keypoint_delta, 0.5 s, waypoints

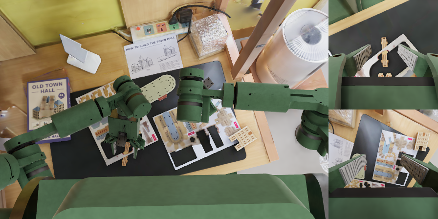R 116 999 305, 16 98 14, 60 2 -80, 83. L -140 1125 139, -8 90 -44, -98 0 19, 68. Camera 1160, 0 97 26, 100 0 0

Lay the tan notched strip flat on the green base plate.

R500500500497500504503500497 L501503501538499494461499508
